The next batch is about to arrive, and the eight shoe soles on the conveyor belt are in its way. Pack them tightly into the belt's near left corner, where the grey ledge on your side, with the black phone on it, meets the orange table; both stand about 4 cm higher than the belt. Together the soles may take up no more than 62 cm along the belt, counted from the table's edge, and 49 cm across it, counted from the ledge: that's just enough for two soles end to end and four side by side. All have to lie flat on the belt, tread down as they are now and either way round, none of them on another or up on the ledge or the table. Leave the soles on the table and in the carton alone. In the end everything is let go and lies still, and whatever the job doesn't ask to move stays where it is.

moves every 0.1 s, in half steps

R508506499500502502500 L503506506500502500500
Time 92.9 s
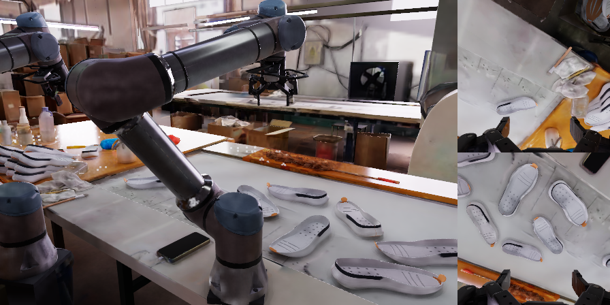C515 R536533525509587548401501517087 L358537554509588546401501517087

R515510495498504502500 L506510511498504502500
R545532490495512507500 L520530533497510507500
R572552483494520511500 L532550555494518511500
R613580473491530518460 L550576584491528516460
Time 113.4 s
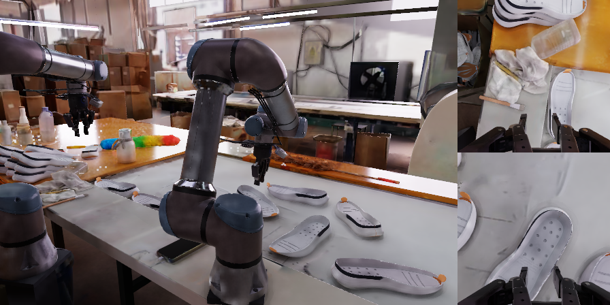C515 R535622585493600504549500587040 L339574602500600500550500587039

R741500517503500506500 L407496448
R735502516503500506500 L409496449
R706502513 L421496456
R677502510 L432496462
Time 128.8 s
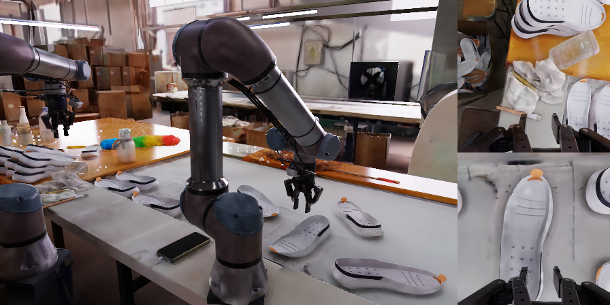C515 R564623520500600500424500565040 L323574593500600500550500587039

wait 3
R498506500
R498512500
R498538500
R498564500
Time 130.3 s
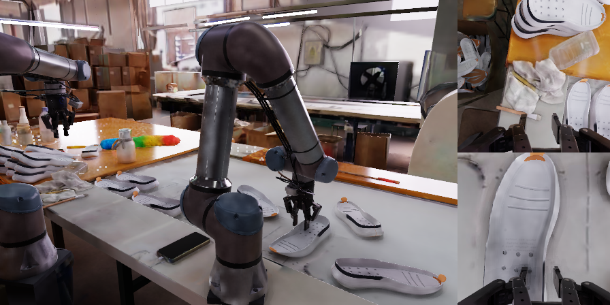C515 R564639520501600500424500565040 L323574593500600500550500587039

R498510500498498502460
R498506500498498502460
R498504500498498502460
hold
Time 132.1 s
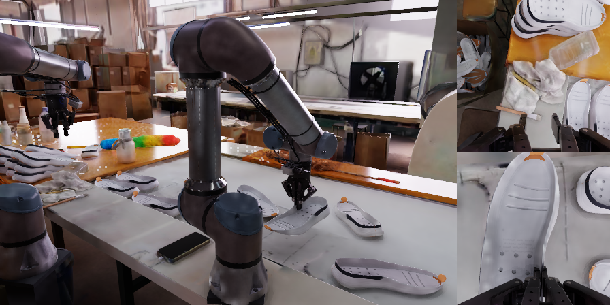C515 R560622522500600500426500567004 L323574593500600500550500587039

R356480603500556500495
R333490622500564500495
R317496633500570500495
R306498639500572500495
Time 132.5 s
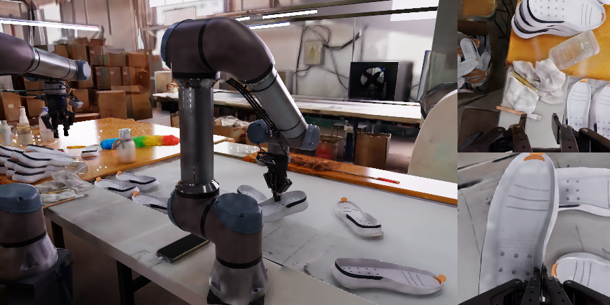C515 R543620535500600500443500582004 L323574593500600500550500587039

R302498642500574500495
R298500643500576500495
R298500643500576500495
R296500643500576500495
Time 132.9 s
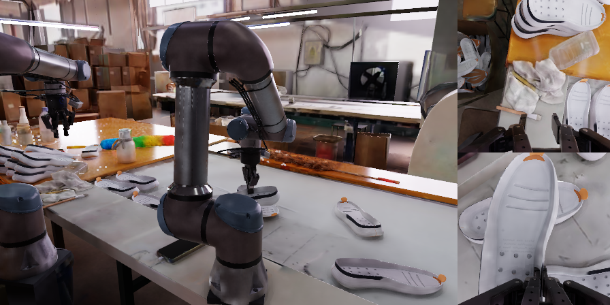C515 R517620554500600499475501597004 L323574593500600500550500587039

R296500643502576500496
R296500643502576500496
R296500643502576500496
R296500643500576500496
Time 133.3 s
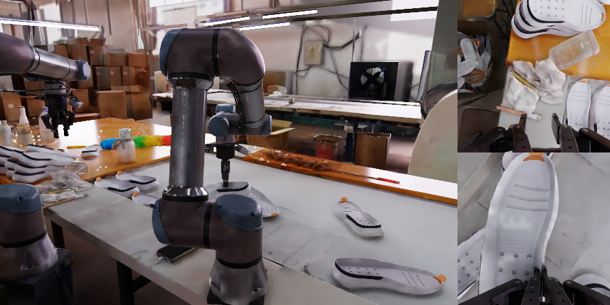C515 R493620572500600500507500600004 L323574593500600500550500587039

R300500640500574500496
R303502637500574500496
R327502619500564500496
R348502605500556500496
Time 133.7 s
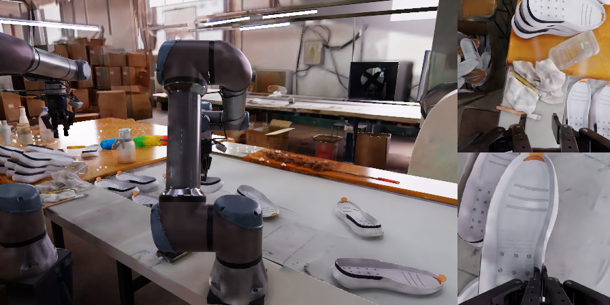C515 R470620588500600500536500593004 L323574593500600500550500587039

R388502575500542500496
R422500553500530500496
R453500531500518500496
R473500517500510500496
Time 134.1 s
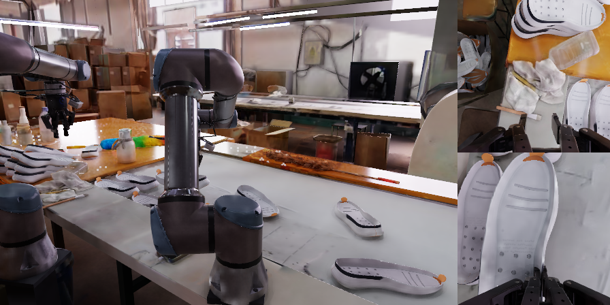C515 R459620596500600500549500587004 L323574593500600500550500587039

R487500508
R493500505
hold
hold
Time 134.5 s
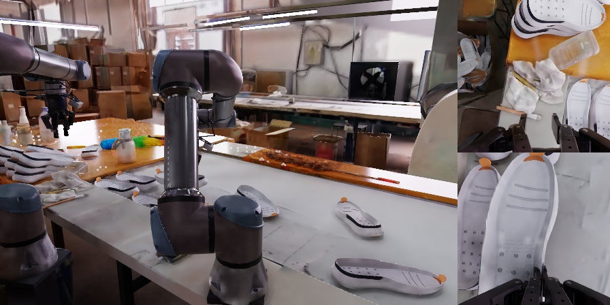C515 R458620596500600500551500586004 L323574593500600500550500587039

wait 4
R498504502
R495508505
R490526510
R484542515
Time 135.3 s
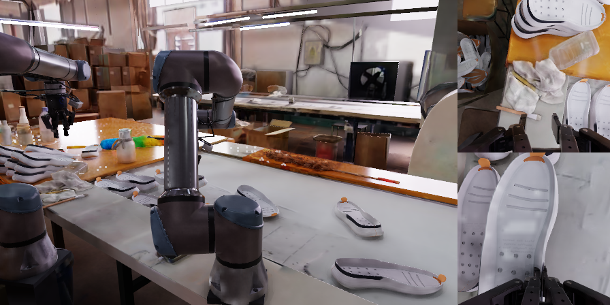C515 R457621597500600500551500586004 L323574593500600500550500587039

R486560515
R490576512
R493580507
R496582503
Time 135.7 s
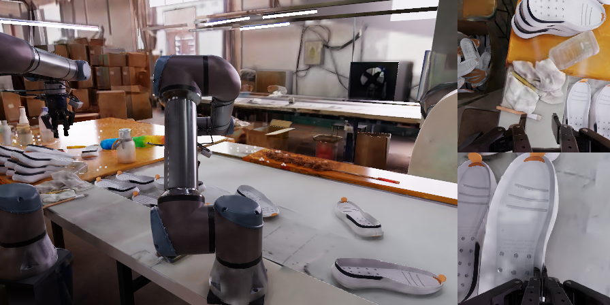C515 R456629599500600500551500586004 L323574593500600500550500587039

R498574500
R498566498
R500552498
R500540498
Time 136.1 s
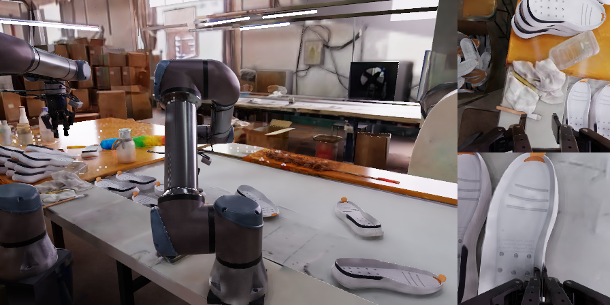C515 R456637599500600500551500586004 L323574593500600500550500587039

R500526498500498500515
R500518498500498500515
R500510498500498500515
R500506500500500500515
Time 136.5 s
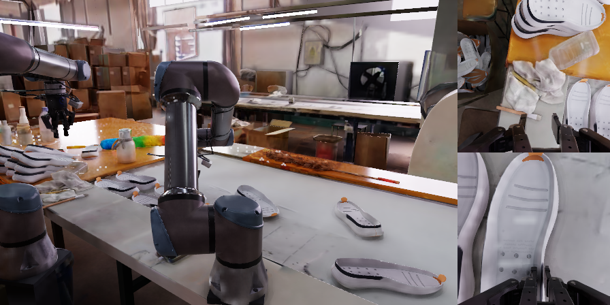C515 R456639599500600500550500587016 L323574593500600500550500587039

R500504500500500500506
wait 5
R500488498
R500476498
R500440498
R500406500
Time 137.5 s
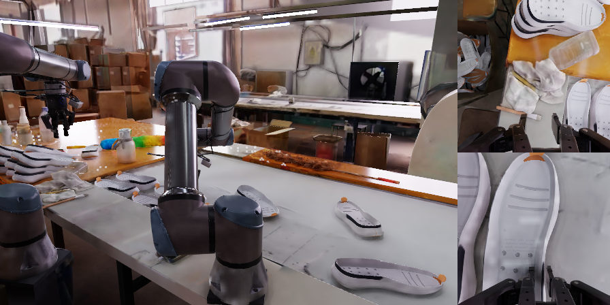C515 R456638598500600499550500587019 L323574593500600500550500587039

R513394492500498500521 L514504499
R523394482502498500521 L530508499
R557418453502494500521 L573518497500504500500
R584442428502492500521 L611528496500508500500
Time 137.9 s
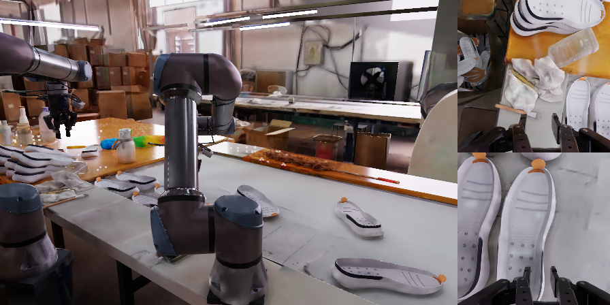C515 R458626596500600500549500587035 L327575593500600500550500586039

R619466395500488500509 L655540494500512500500
R643480372500486500500 L689548490500514500500
R663488354500484500500 L714554489500516500500
R673492344500484502500 L727558487500518500500
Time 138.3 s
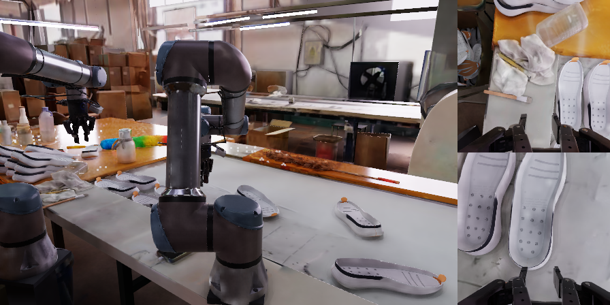C515 R474624582501600499544500590040 L348580592500600500555500583039

R678494339500484502500 L735558486500518500500
R678496337500484502500 L739560485500518500500
R679496335502484500500 L741560484500518500500
R677498336502482500500 L741562484500518500500
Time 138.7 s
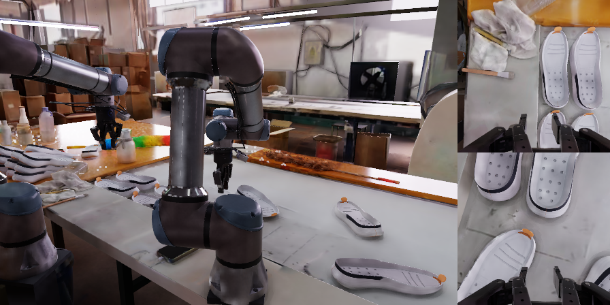C515 R496623562500600499538501592040 L376587591500600500561500579039

R679498335502482500500 L741562484500518500500
R679498335502482500500 L743562484500518500500
R679498335500482500500 L743564484500518500500
R679498333500484500500 L743562486500518500500
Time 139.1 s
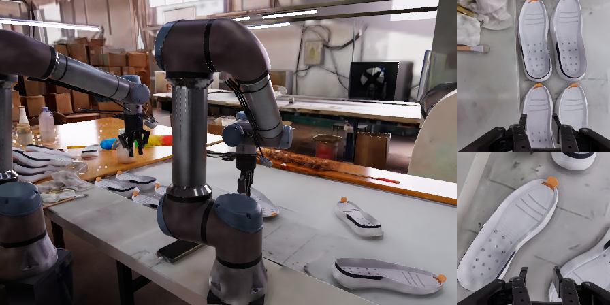C515 R518623543500600500531500595040 L405594589500600500567500574039

R677498334500484500500 L743562486500518500500
R677498334500484500500 L743562486500518500500
R677498334500482500500 L743560486500518500500
R677500334500482500500 L743560486500518500500
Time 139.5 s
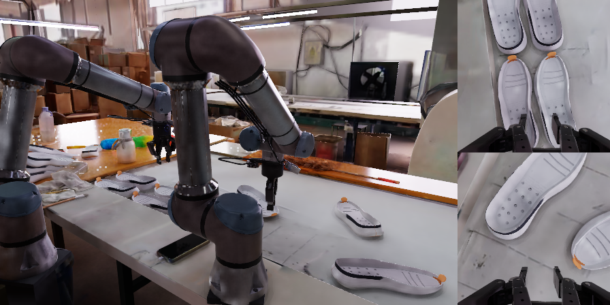C515 R540623523500600500524500597040 L434602588500600500572500569039

R677500334500482500500 L743562486500518500500
R679500333500482500500 L743562486500518500500
R679498331500482500500 L743562486500518500500
R679498331500484500500 L745562486500518500500
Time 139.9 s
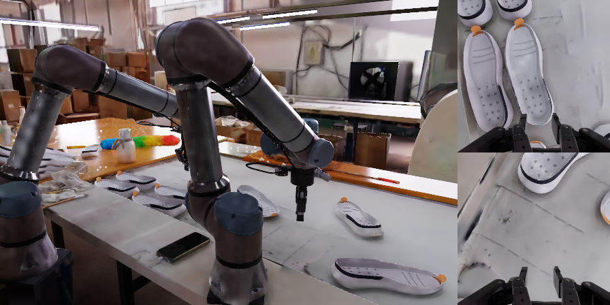C515 R562623503500600500517500599040 L463609586500600500577500563039

R679498331500484500500 L743564484500518500500
R679498331500484500500 L743564484500518500500
R673498336500484500500 L735562484500518500500
R670498341500484500500 L727560485500516500500
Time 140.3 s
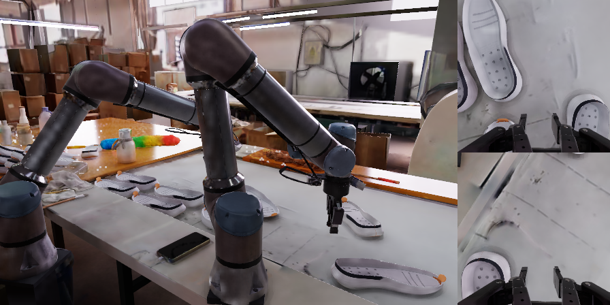C515 R581623486500600500511500599040 L489615585500600500581500558039

R646498364502486500500 L695552487500514500500
R623498384502488500500 L665544488500512500500
R588498417500492498500 L616532491500508500500
R559498445500494498500 L576522494
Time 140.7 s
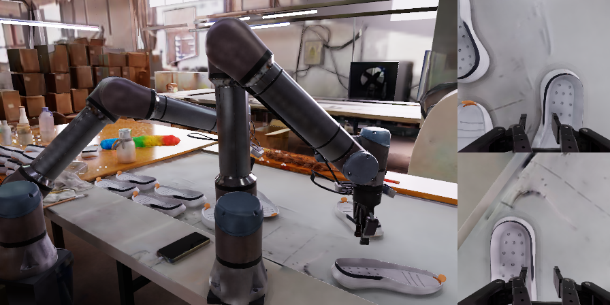C515 R598623470499600500505500600040 L513621584500600500585500553039

R535498467 L544514496
R521498482 L524510498
R512496490 L512506498
R507496495 L506504499
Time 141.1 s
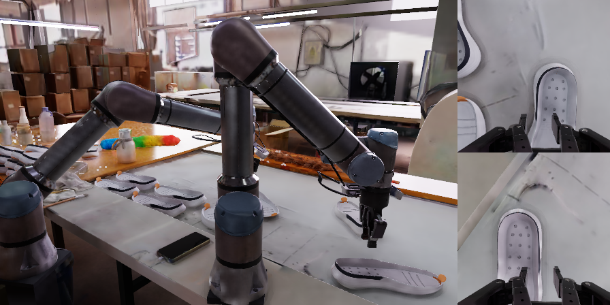C515 R601623467500600500504500600040 L517622583500600500585500552039

R506496497 L504504497
R504498497
hold
hold
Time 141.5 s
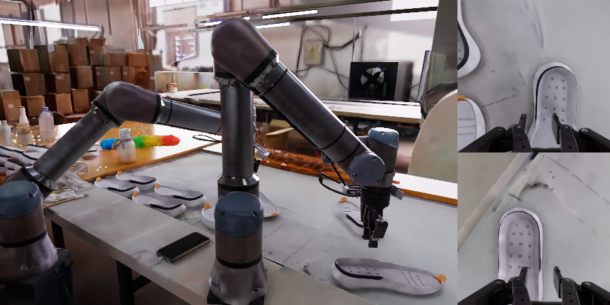C515 R602623466500600500504500600040 L517622583500600500585500552039

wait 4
R498506502 L500504502
R498512502 L500510502
R496538503 L500536500
R494562501 L500562500
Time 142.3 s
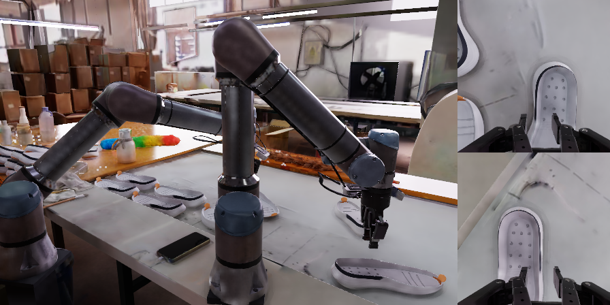C515 R602624466500600500504500600040 L518624583500600500585500552039

R494578501 L498580500
R494588501 L498590500
R496582501 L498582500
R496572501 L498574498
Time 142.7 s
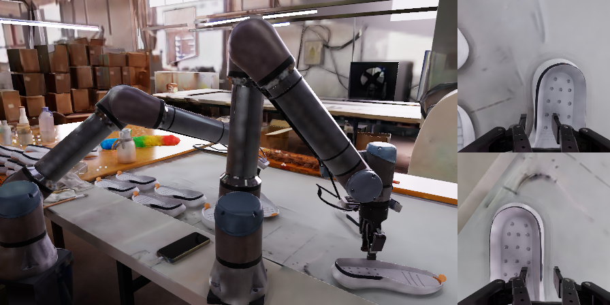C515 R602633466500600500504500600040 L518632583500600500585500552039

R496554503 L498556498
R496540503 L498540498
R498526502 L498526500
R498516502 L498516500
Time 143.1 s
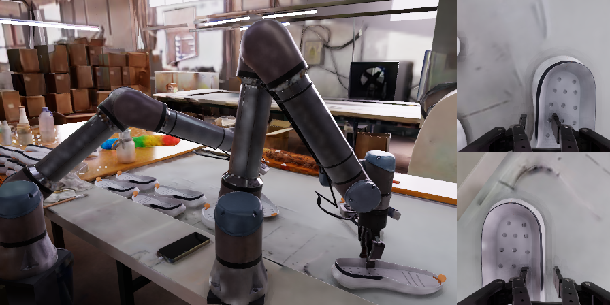C515 R602639466500600500504500600040 L518639583500600500585500552039

R498510500500498502460 L498510500500502500460
R498506500500498502460 L498506500500502500460
R496504501500498502460 L498504500500502500460
hold
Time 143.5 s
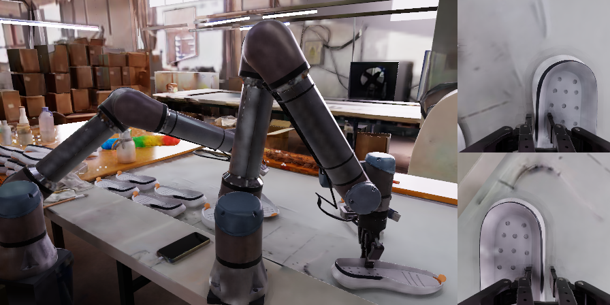C515 R601640466500600500503500600020 L518640583500600500586500552017

R498500500500500500472 L498502500500500500475
R500500500500500500487 L500502500500500500490
R500500500500500500494
R500500500500500500494
R500498500500500500494
R500490500 L500490500
R500482500 L500482500
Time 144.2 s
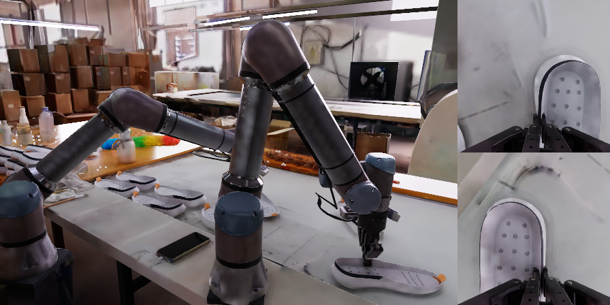C515 R601640466499600500503500600006 L517640583500600500586500551004

R500450500 L500450500
R502420502 L500420500
R502396502 L500392502
R501380504 L500374502
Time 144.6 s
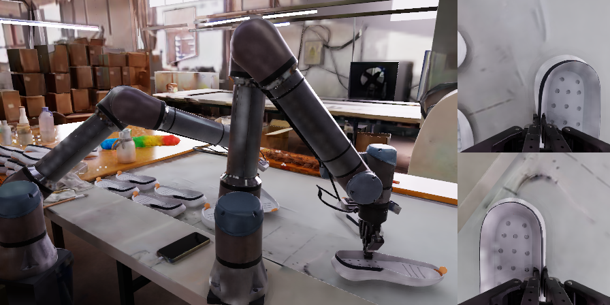C515 R601632466499600500503500600006 L517633583500600500586500551004

R486394521502502498494 L486390511500498500496
R470412538502504498494 L471408520
R438442574500508498494 L442436537500492500496
R411464604500510498494 L418458554500490500496
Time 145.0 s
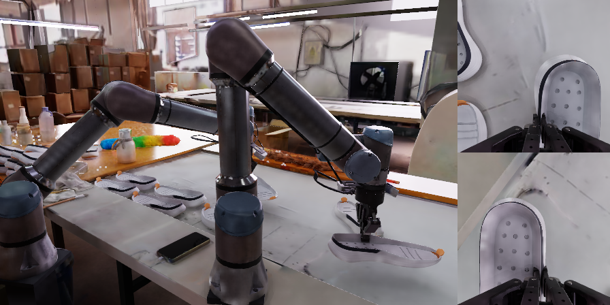C515 R598621471500600500504500600006 L514622585500600500585500553004

R384480635500512500494 L393474568500488500496
R364492657500514500494 L374486578500486500496
R350496672500516500494 L363490586500486498496
R344498679500516500494 L356492589500484498496
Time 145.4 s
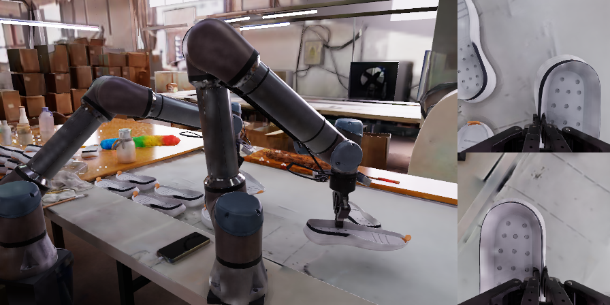C515 R583620489500600500510500599006 L500621594499600500582501557004

R338500684500516500493 L352492592500484498496
R336500684500516500494 L350494592502484500496
R336500684500518500494 L350494592502484500496
R337498686500518500494 L350494592502484500496
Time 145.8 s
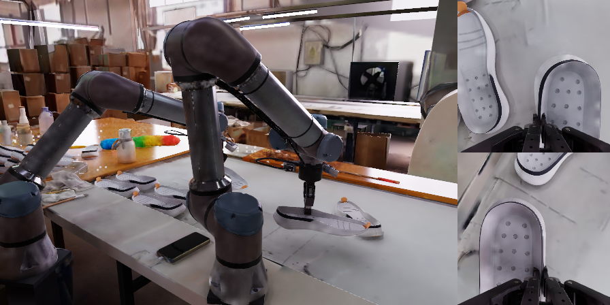C515 R564620511500600500517500599006 L482621605500600500578501563004

R337498686500518500494 L350494592502484500496
R337498688500518500494 L350492592500484500495
R335498689500518498494 L348492593500484500496
R335500689500516498494 L348492593500484500496
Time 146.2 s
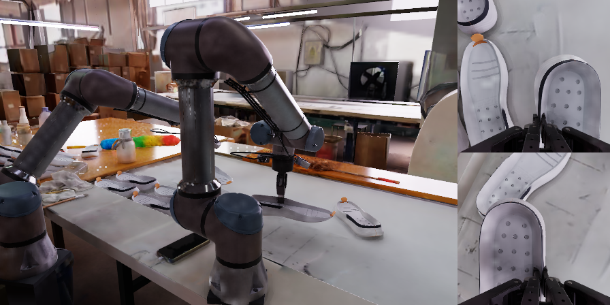C515 R544620534499600500524501597006 L464621616499600500574501568004

R335500689502516498494 L348494593500484498496
R335500689502516498494 L348494593500484498496
R335500689502518500494 L350494592500484498496
R335500689500518500494 L350494592502484500495
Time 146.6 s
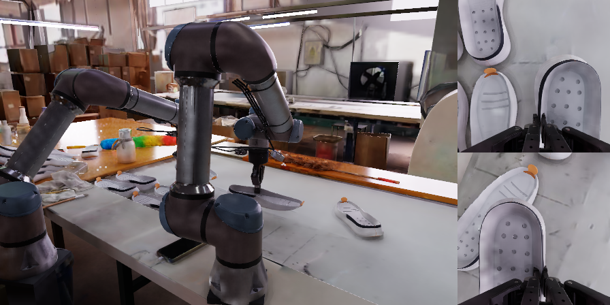C515 R525620556500600500531500595006 L446620627500600500569500573004

R335500689500518500494 L351494594502484500495
R335500689500518500494 L350496592500486500495
R333502689500516500494 L348496593500486500496
R335502687500516500494 L348496593500486500496
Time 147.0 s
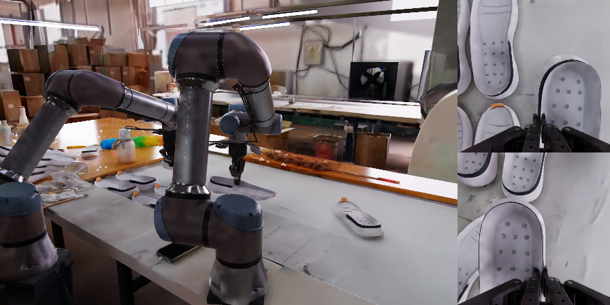C515 R506620579500600500538500592006 L428620639500600500564500577004

R335502687500516500494 L350496592500484500496
R335502687500518500494 L350498592500484500495
R335502687500518500494 L350498592500484500495
R335500687500518500494 L349498595500484500495
